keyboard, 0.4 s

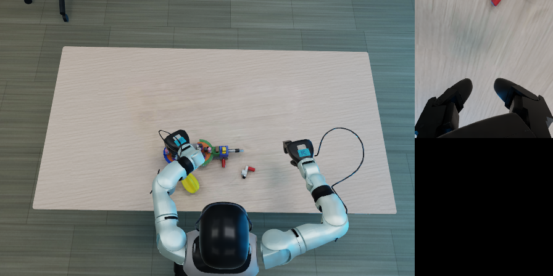R 328 1051 254, -1 100 1, -42 -2 91, 30, tips -11 63 126, -11 100 124, -47 42 56. L -93 1116 311, -2 100 -1, -34 0 94, 10, tips 9 71 124, 9 89 127, 46 40 54. Camera 1200, 1 95 30, 100 -1 0

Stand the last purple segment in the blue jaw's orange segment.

R> z6 L> a8 f2 w3 q6 j1 x10
